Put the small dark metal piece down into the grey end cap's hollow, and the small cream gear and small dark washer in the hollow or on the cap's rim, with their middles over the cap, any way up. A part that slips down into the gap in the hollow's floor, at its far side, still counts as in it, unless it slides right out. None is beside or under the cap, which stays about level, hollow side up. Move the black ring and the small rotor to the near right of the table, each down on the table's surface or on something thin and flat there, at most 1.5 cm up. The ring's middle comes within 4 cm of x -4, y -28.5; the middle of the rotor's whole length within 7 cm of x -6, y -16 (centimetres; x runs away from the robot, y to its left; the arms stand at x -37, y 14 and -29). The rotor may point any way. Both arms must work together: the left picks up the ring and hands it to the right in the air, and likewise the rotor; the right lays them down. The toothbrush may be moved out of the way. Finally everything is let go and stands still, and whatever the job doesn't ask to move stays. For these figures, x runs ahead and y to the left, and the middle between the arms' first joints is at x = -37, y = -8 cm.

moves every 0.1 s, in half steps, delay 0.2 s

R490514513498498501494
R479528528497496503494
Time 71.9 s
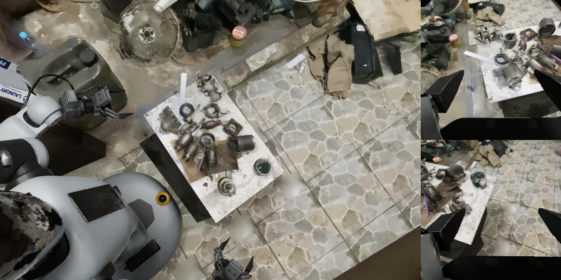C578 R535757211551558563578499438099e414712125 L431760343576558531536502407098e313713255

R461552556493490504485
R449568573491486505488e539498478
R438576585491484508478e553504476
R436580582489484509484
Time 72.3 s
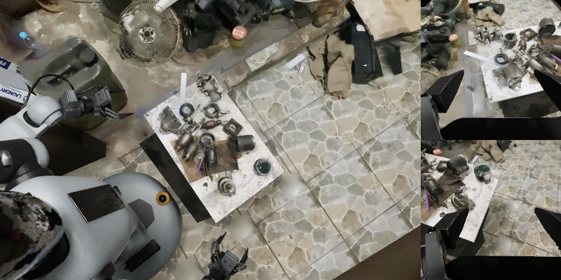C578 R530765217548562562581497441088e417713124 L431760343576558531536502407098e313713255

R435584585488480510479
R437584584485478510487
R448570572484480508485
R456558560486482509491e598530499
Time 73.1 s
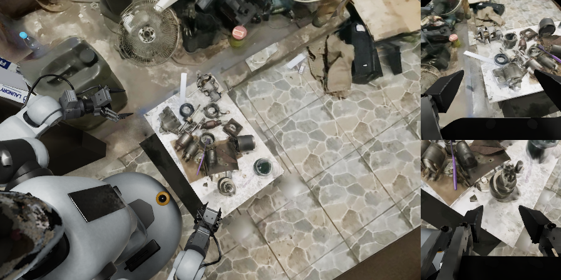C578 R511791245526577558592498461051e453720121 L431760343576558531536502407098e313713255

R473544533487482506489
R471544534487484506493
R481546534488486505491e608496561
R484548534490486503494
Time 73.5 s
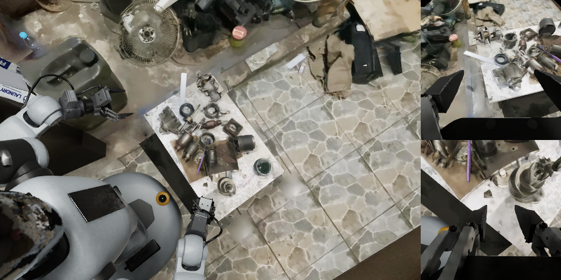C578 R504800252516583553596500472039e484716125 L431760343576558531536502407098e313713255

R496552529493492501500
R500552528e529522544
R502534514e519510526
R503514503
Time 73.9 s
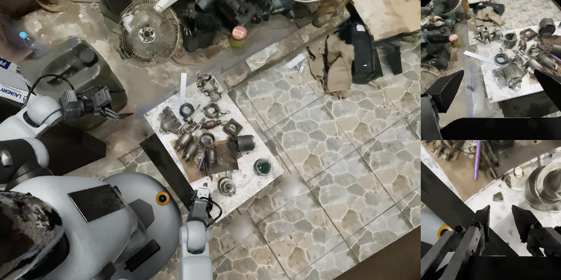C578 R501809259510586550598500479032e498718135 L431760343576558531536502407098e313713255

hold
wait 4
R502516509500494500500
R506532516500488500500
R509544521500492500500
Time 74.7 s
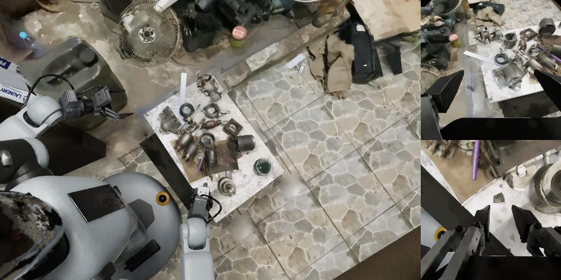C578 R501812261510587549598500480032e501720138 L431760343576558531536502407098e313713255

R509548521e522514536
R503538516e524506532
R505526509
R501514504
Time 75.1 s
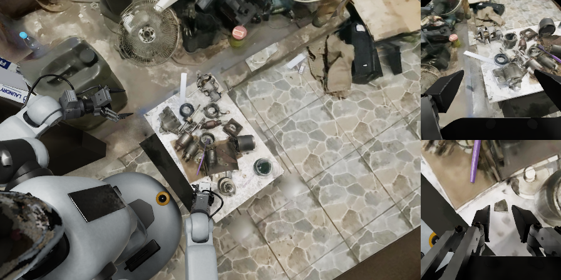C578 R502820265508586550599500484032e503722143 L431760343576558531536502407098e313713255

R501506502
R500502500500500500477e522486511
R500502500500500500477e527482511
R502502496499500498484
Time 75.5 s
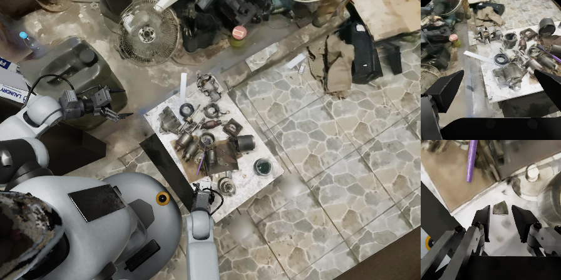C578 R503822267508586550599501484029e505722145 L431760343576558531536502407098e313713255

R502502496497500500490
R499502496498500501490
R497502497500500500490
hold
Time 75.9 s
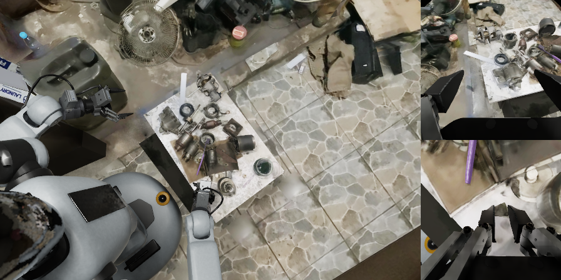C578 R503822267508586550599500484020e507721147 L431760343576558531536502407098e313713255

hold
hold
hold
hold
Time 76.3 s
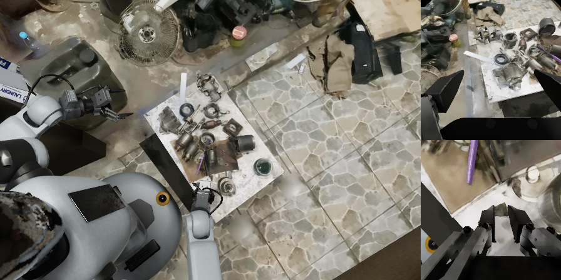C578 R503822267508586550599500484020e508720146 L431760343576558531536502407098e313713255

R498482488
R496464477
R493436485
R492416494501500502490e522456482
R496418545497504503490e534490534
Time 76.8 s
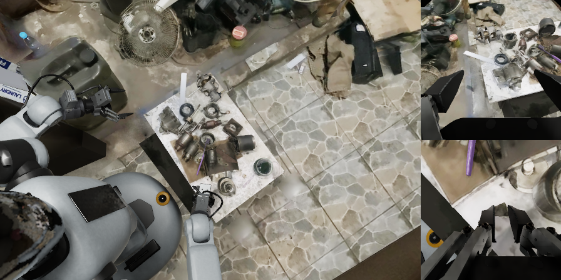C578 R503819262508587548599500483020e509717145 L431760343576558531536502407098e313713255

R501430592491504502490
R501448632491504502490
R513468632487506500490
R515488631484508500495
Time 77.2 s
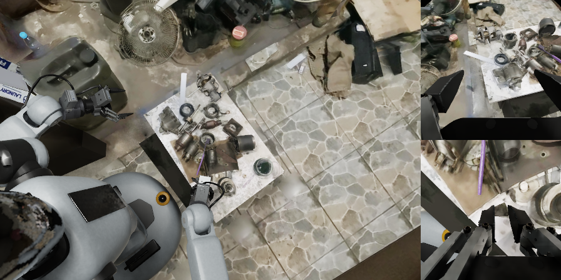C578 R501806271507590542598502479018e517714155 L431760343576558531536502407098e313713255

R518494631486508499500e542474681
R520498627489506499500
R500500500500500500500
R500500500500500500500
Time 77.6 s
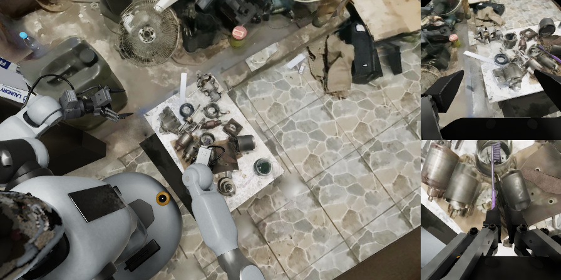C578 R502804295507595531596502474010e529711187 L431760343576558531536502407098e313713255

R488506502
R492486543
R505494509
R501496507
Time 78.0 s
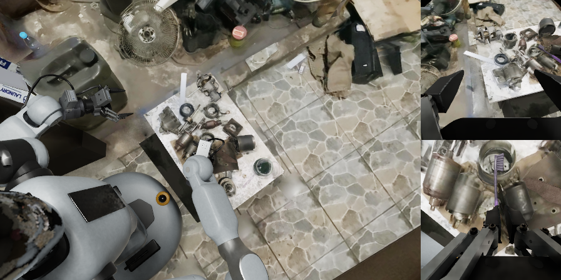C578 R502805297506595530596502474010e530710194 L431760343576558531536502407098e313713255

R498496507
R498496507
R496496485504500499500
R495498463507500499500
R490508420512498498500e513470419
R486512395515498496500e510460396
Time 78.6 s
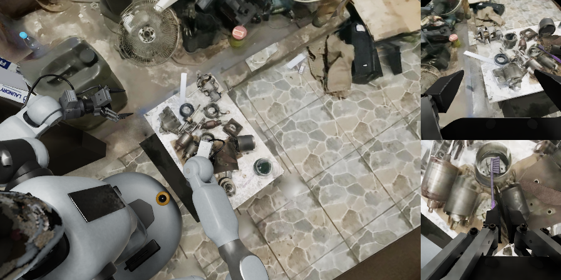C578 R503804296508594532596501473010e530709190 L431760343576558531536502407098e313713255

R483522379513496494510
R477528384515496496510
R476530405510498499515
R479528431506498501510
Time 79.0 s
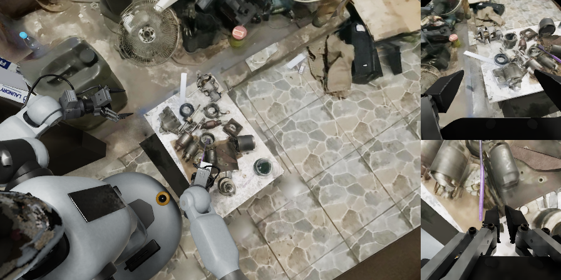C578 R503807277512590542597499474015e530704172 L431760343576558531536502407098e313713255

R491512471504498499506
R494506487
R496498501
R496498501
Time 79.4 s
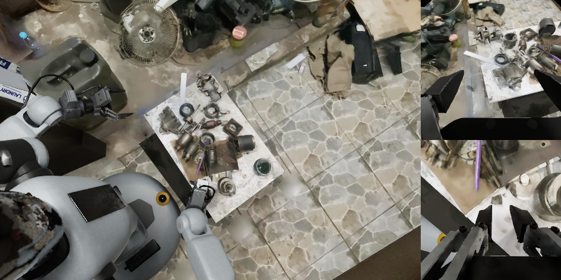C578 R501812266512588546597499475026e528702161 L431760343576558531536502407098e313713255

R497498500
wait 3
R500512503494486502500
R499524506488474505500
R514540517490480501500
R516550523496490498500
R508544516
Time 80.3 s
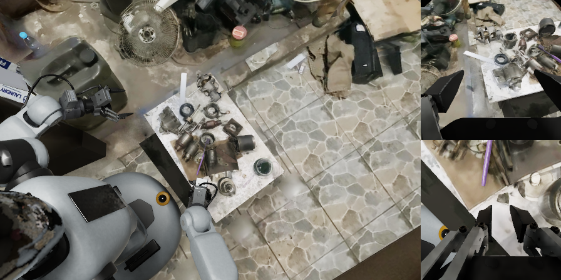C578 R499814267505590543599501486026e529701163 L431760343576558531536502407098e313713255

R506532508
R504516505
R503508503e507492518
R503504503500500500483e510488518
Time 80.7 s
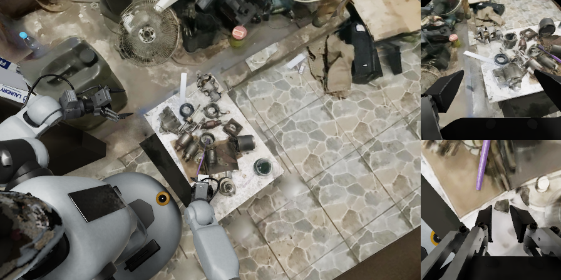C578 R500821270504591542599501489026e530704169 L431760343576558531536502407098e313713255

R504502502500500500483
R506502501500500500487
R503502500500500500489
R503502500499500498489
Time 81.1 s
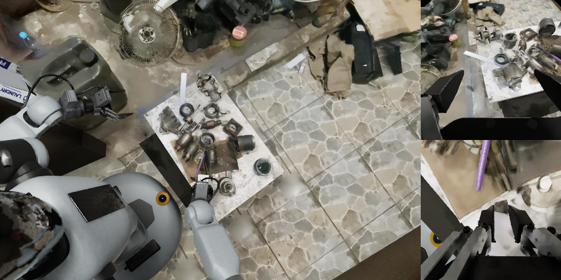C578 R500822270504590543599501489021e531703171 L431760343576558531536502407098e313713255

R503500500499500498489
hold
hold
hold
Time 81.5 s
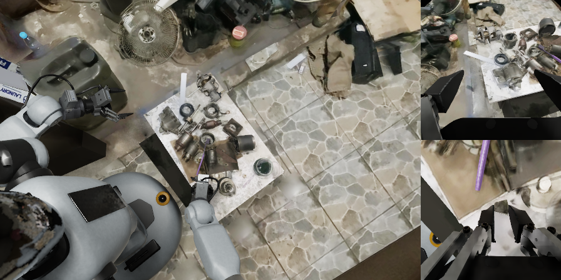C578 R500822270504591542599501489021e531702171 L431760343576558531536502407098e313713255

R499478490
R499458480
R497428490498502501490
R494410502498504501490
R501418567498508501490
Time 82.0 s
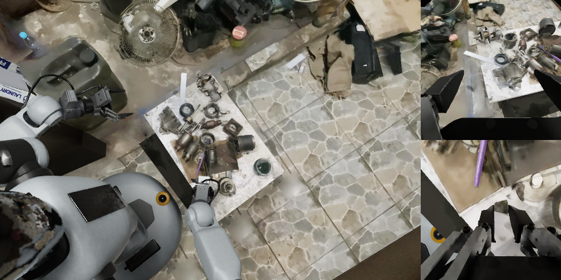C578 R501817267504591540599500489021e531700169 L431760343576558531536502407098e313713255

R506440610493512504490
R511462644493512501490e518510644
R524482644492514499490e510504656
R523496637489514499490
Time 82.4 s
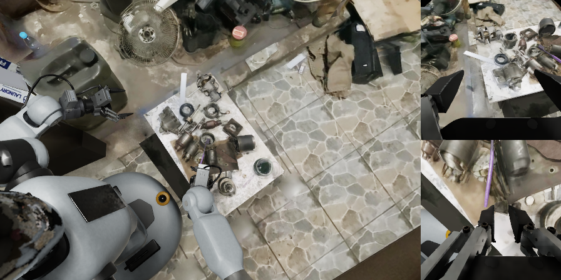C578 R500805279504594535598502482021e533699179 L431760343576558531536502407098e313713255

R526500634489516499490
R521502607493512501490
R520504580496510501490e486476590
R515504537497506500490e495472551
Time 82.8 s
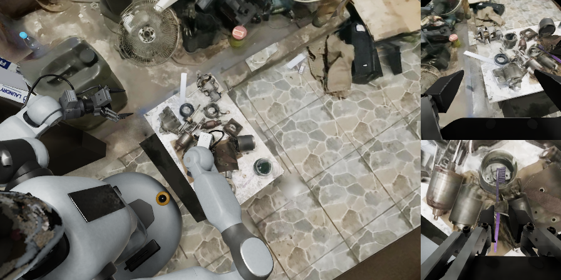C578 R502804305506596526596502473021e532700206 L431760343576558531536502407098e313713255

R513498515
R504502499
hold
hold
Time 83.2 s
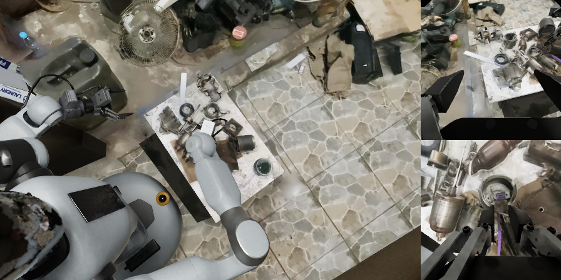C578 R504805312507597524595501470021e531697217 L431760343576558531536502407098e313713255

hold
R507502518
R513508534
R519516544e488480549
R520524543e486476556
R519534520
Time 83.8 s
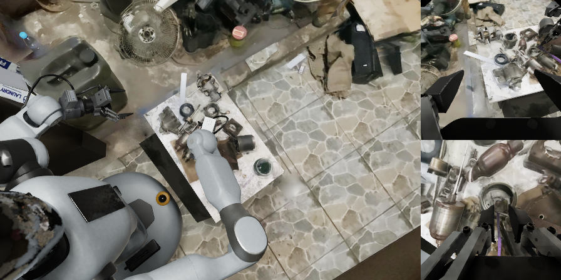C578 R505806317506597525595502470021e530698220 L431760343576558531536502407098e313713255

R509546498
R497546487
R491538489e492500515
R493528495e494492518
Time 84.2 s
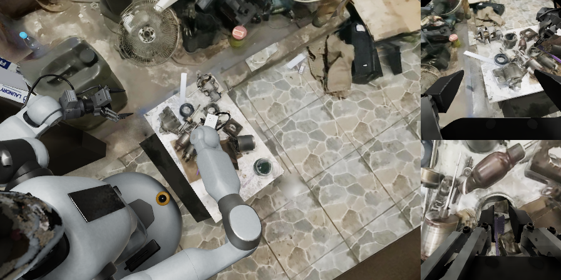C578 R508813320507597525595501470021e527696226 L431760343576558531536502407098e313713255

R499524496
R500514497
R499508498
R498502501500500500514
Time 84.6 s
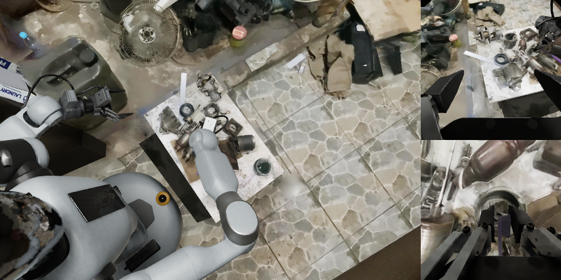C578 R507818319507597525595501469021e526697228 L431760343576558531536502407098e313713255

R498502501500500500505e500484513
Re500484513
hold
hold
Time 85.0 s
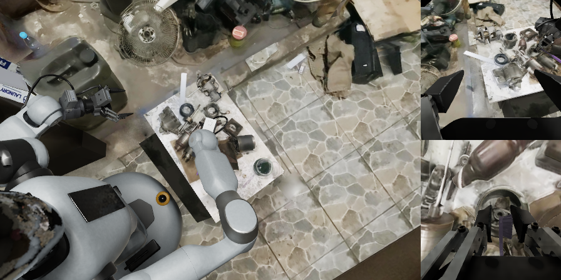C578 R506819319507597525595501469027e526696229 L431760343576558531536502407098e313713255

hold
hold
hold
hold
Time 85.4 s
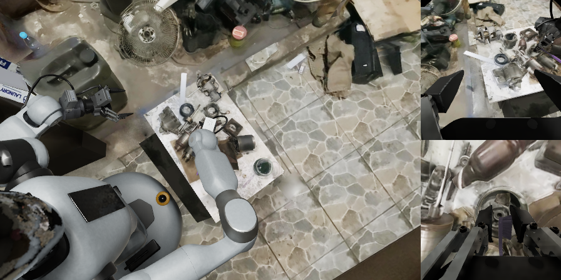C578 R506819319507597525595501470026e526696229 L431760343576558531536502407098e313713255

hold
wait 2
R504478505 L515516506501504502494
R506456508 L530534514501510502494
R510432512 L553562526501518504481
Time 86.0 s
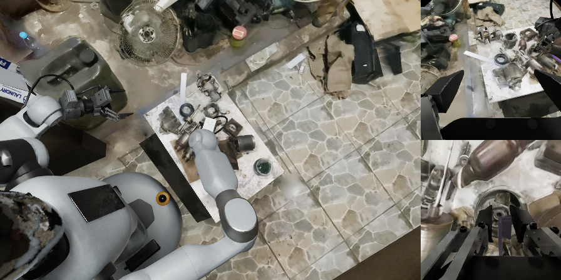C578 R506819319507597525595501469026e526695229 L432760343576558530536502407098e313714257

R509424511 L568582535501524507484e511536642
R529434479 L576592538500528513475e524530673
R548450442498502501500 L574596542499530521483
R569480408494504502500e538452430 L564586540498532535482
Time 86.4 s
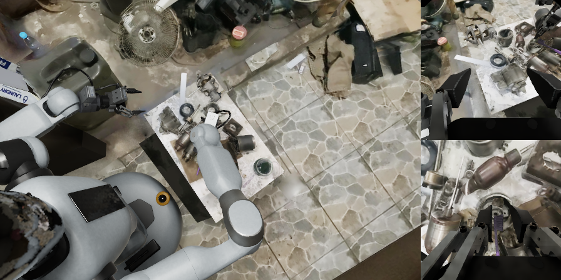C578 R509806320507597525595501469026e529688227 L444772347577560520521504402078e316720278

R572496401494504502500e532454429 L553574536499530545490
R578506394494504499500 L536546527501522538491
R578506394494504499500 L523530518499516527495e554468609
R575504393494504502500 L513522510498514520494e541442599
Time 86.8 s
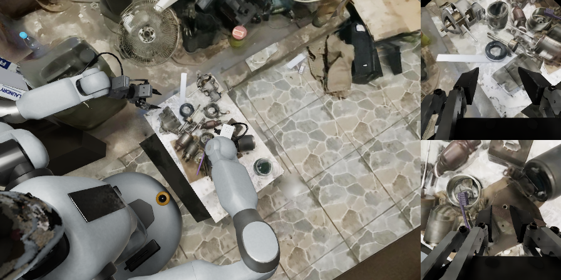C578 R523802304507597522594501466026e536679214 L456788353562578503499505400058e327721314

R576504395494504502500e514464429 L510518515501510520500
R577512399494506502505e508466444 L507516512501508517500
R574520405493504501505 L506512513502508514500
R554538440 L506512511500508513500
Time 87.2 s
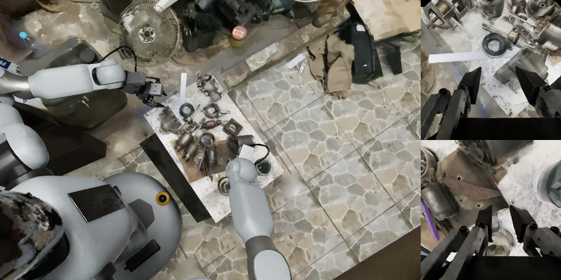C578 R538803284505598519593502464027e539674199 L460792355550586497489503401052e337710334

R529550476 L506510513502508514500
R505536496e499500530 L506510511500508513495e548448551
R502514496e499480530 L506508513500506513495
R506498498 L509510514499512508494
